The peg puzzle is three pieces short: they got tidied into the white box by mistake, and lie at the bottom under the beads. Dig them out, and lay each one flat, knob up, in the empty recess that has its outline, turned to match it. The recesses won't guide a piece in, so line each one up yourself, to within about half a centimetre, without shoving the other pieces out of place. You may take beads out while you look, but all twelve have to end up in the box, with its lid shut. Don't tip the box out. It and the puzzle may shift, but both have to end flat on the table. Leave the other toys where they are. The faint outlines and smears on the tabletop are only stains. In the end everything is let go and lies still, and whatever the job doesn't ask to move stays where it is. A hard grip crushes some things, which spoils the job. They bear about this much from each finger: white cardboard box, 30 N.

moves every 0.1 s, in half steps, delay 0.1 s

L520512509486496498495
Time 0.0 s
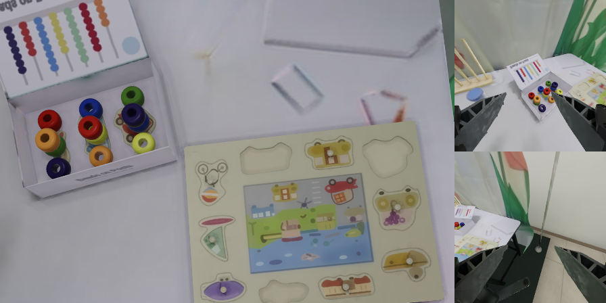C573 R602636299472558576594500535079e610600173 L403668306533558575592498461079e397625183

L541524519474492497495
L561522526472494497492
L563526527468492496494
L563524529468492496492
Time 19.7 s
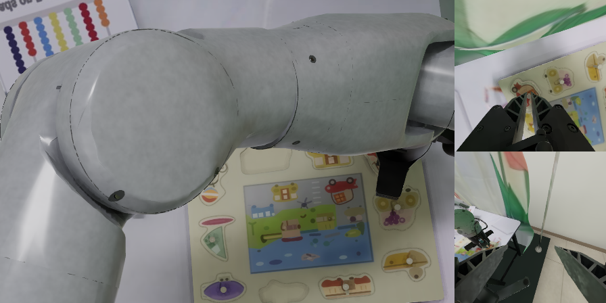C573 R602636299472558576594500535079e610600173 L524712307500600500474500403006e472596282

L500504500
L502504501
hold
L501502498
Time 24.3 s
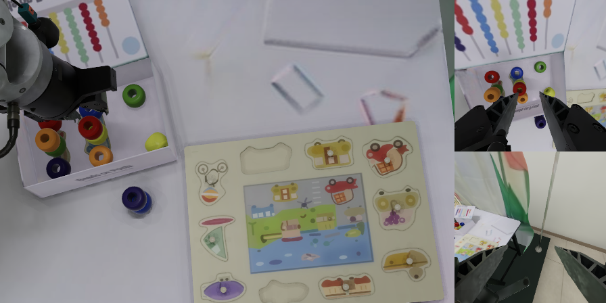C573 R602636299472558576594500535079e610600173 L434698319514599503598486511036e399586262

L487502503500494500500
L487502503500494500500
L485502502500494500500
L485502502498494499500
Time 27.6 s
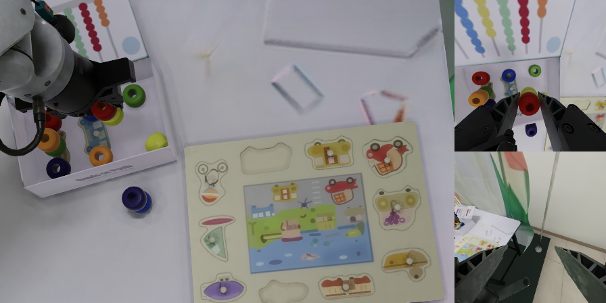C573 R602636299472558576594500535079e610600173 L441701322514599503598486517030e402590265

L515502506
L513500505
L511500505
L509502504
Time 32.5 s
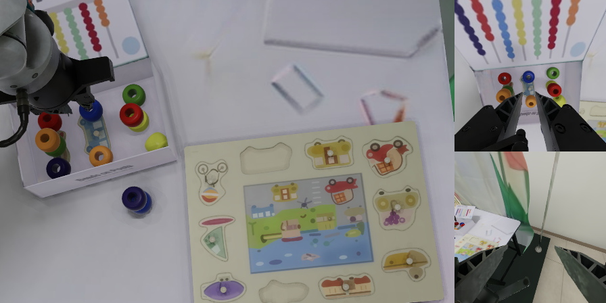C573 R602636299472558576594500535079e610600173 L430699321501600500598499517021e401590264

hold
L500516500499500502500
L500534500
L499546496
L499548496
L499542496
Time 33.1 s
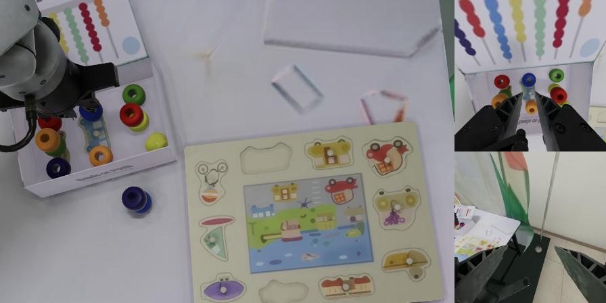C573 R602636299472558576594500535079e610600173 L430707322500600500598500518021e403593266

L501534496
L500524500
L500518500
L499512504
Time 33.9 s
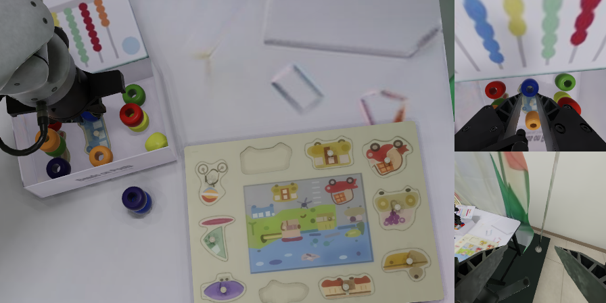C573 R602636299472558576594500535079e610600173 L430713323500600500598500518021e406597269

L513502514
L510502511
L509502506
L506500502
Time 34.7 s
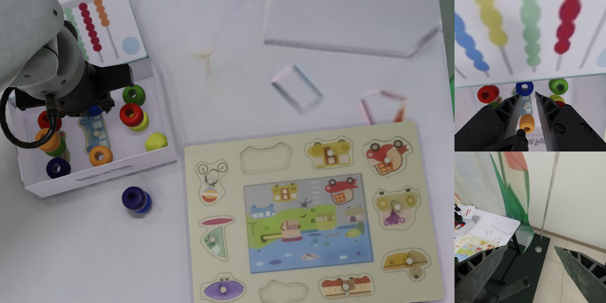C573 R602636299472558576594500535079e610600173 L432713324500600500598500517021e408598270

L497500489
L499500489
L497500487
L498498493
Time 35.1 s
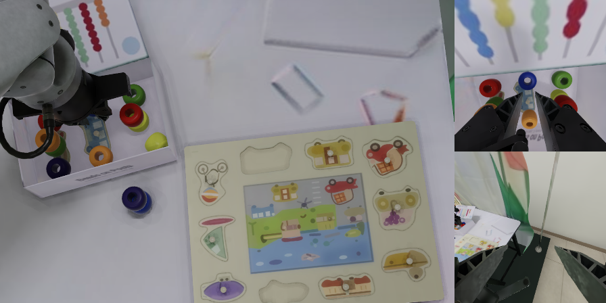C573 R602636299472558576594500535079e610600173 L431713322500600500598500517021e406597268

L498500493499500502494
L500500492502500501494
L501500490e490506491
L500500494
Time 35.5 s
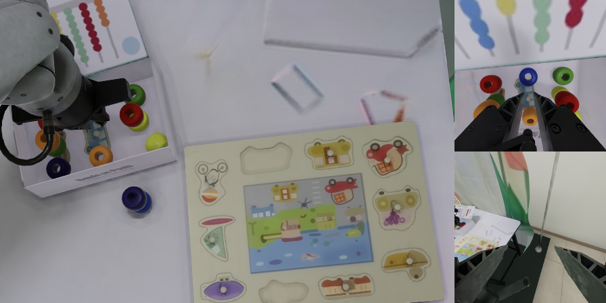C573 R602636299472558576594500535079e610600173 L431713320500600501599500517016e405597267

L502502494
L501504496
hold
hold
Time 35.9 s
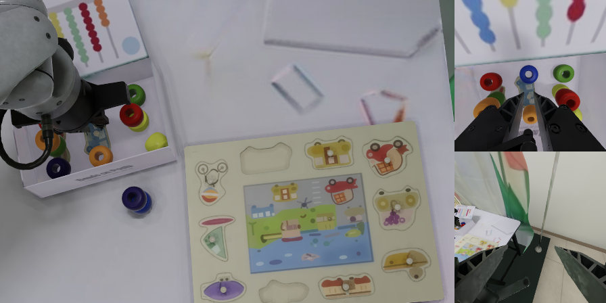C573 R602636299472558576594500535079e610600173 L431713319500600501598500517016e404597266

hold
hold
L500500500499500502484
L500500500499500502484
L502500501500500500494
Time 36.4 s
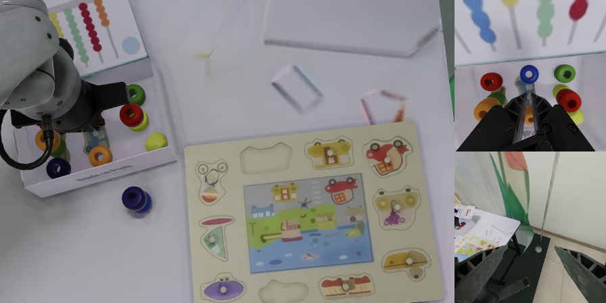C573 R602636299472558576594500535079e610600173 L431713319499600500599501517006e404597267

L500500500498500499494
L500500500498500499494
L497492497
L493484496
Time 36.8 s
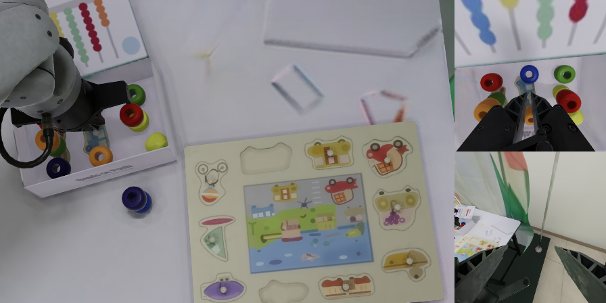C573 R602636299472558576594500535079e610600173 L431713319500600500599500517006e404597266

L488474497
L490472499
L494460500
L498448501
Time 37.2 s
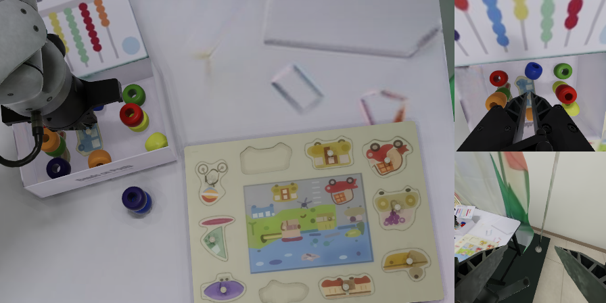C573 R602636299472558576594500535079e610600173 L430707318499600499599501517006e401594264

L501436504
L503430505
L503454505e484490481
L501482504e490502489
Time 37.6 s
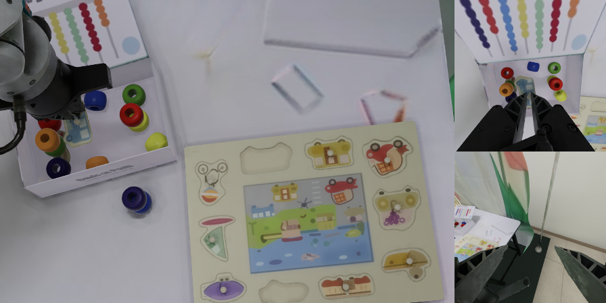C573 R602636299472558576594500535079e610600173 L430695319499600500599501517006e399590262

hold
hold
hold
hold
hold
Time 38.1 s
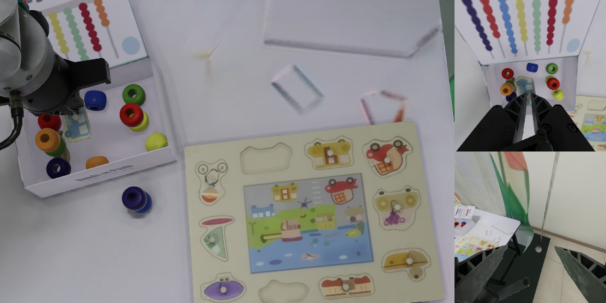C573 R602636299472558576594500535079e610600173 L430695319500600500599500517006e398590261

hold
L518500496500516500494
L535500493500530500494
L550500490501536498494
L550500490501538498494
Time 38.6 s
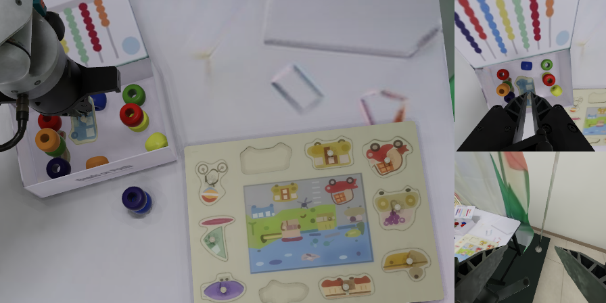C573 R602636299472558576594500535079e610600173 L435695318499600500600501500006e399590262

L550500490500536500494
L552500491500536500494
L552500491498538499494
L550500490498538499494
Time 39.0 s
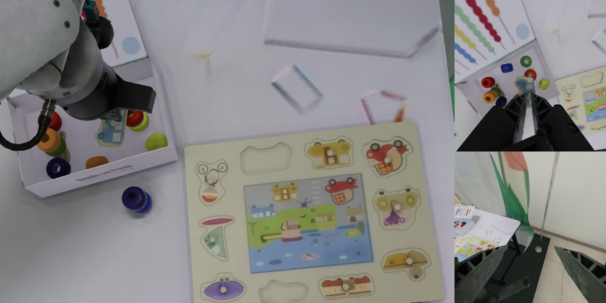C573 R602636299472558576594500535079e610600173 L445695316499600500596501473006e402590265

L550500490501536498494
L551500488501536498494e527484524
L551500488498538499494e534478528
L545496493499538502494
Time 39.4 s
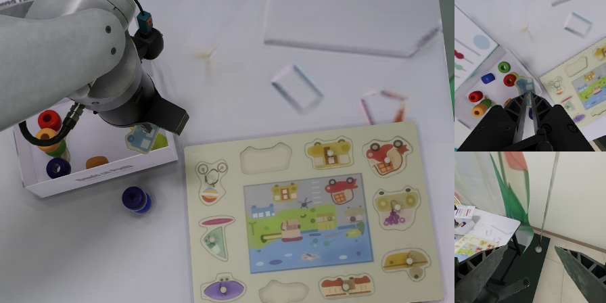C573 R602636299472558576594500535079e610600173 L454696314500600500585500448006e407589269

L548498492500536500494
L550498490500536500494
L551500488498538499494e543476526
L551500488498538499494e549468527
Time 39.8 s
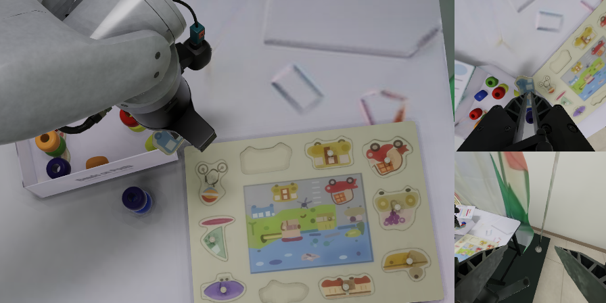C573 R602636299472558576594500535079e610600173 L464696312500600499568499427006e413587273

L540500496501538502494
L543506495502536501494
L542512490500536500494
L540516490498538499494e560476524
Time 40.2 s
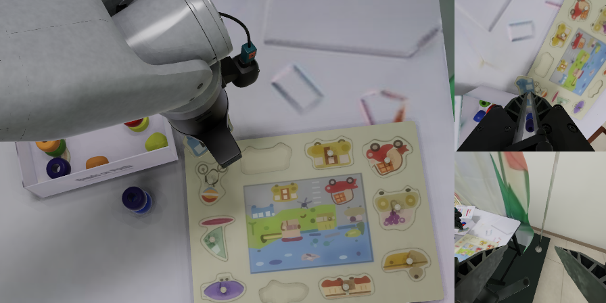C573 R602636299472558576594500535079e610600173 L472696311500600501549501413006e421584278

L537524491500536500494e566476524
L530522497503538503494
L518514496499522502494
L515514498499518502494
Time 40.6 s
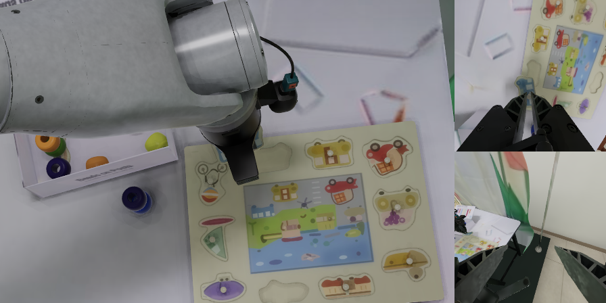C573 R602636299472558576594500535079e610600173 L479700309500600501525500403006e431582281

L519520497500522500494
L521520491498522499494e539500510
L511512497499512502494e530496506
L506508502501510502494
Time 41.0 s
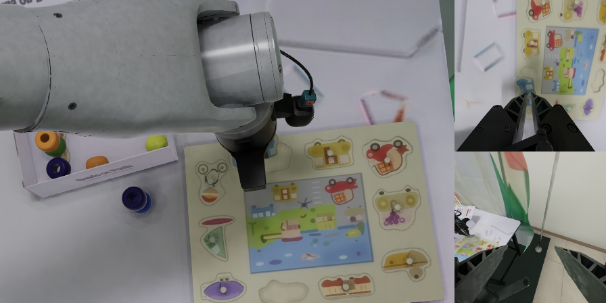C573 R602636299472558576594500535079e610600173 L483704308500600500512500401006e437582283

L508510502500512500494
L507512498498512499494
L507510498499510502494
L507510498499508502494
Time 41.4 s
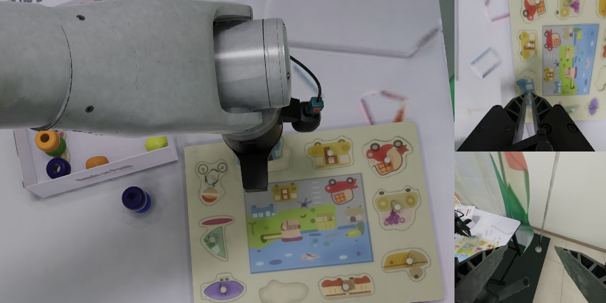C573 R602636299472558576594500535079e610600173 L484706309500600500504500400006e440583284

L507510496500510500494
L505510497500510500494
L503506497498506499494
L502502499
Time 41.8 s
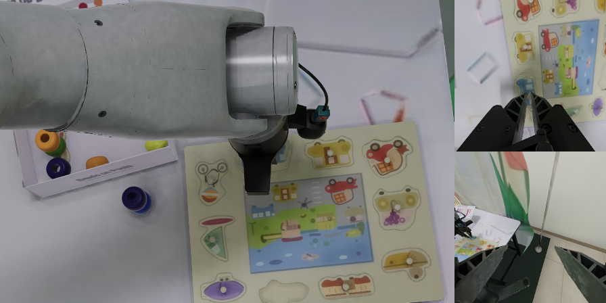C573 R602636299472558576594500535079e610600173 L486707308500600500498500400006e442583284

hold
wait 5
L501508498
L499516498
L499518498
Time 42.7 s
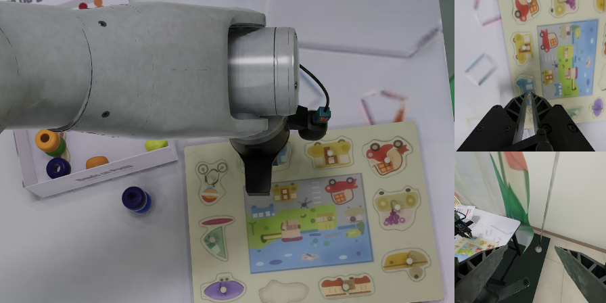C573 R602636299472558576594500535079e610600173 L486709308500600500498500400006e443584284

L498516499
L500514500
L500512500
L500508500
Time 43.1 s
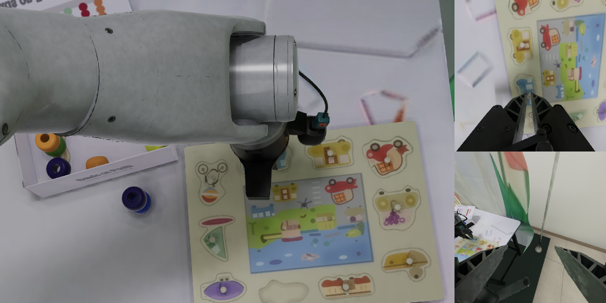C573 R602636299472558576594500535079e610600173 L485712308500600500498500400006e443586285

L499506502
L499504502
L500504500
hold
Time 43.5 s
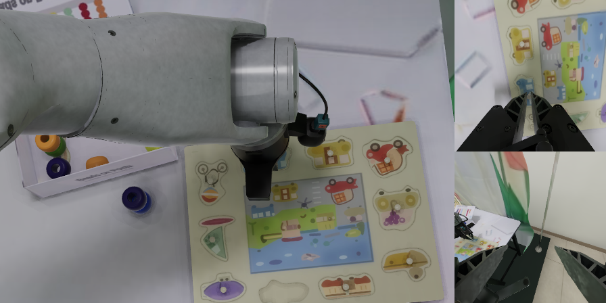C573 R602636299472558576594500535079e610600173 L485713308500600500498500400006e443587285

hold
L501502502502500501514
L501502502502500501511
L500500500500500500507
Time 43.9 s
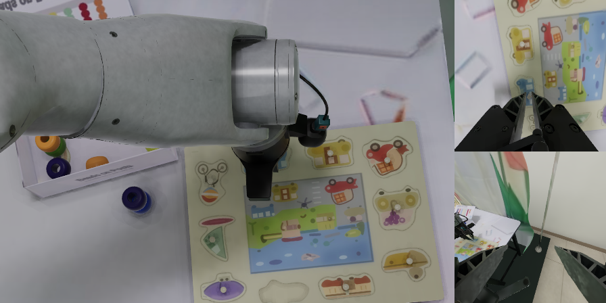C573 R602636299472558576594500535079e610600173 L486713308500600500498500400012e443587285

hold
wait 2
L500476500500504500500
L500452500499508502500
L486438505501522502500
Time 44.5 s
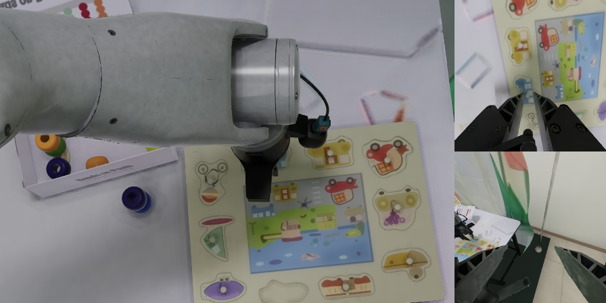C573 R602636299472558576594500535079e610600173 L486710307500600499496499400016e443585284

L473436507501534504500e483444487
L452450510498534506500e475452485
L444464510498534501500
L455480507499520502500
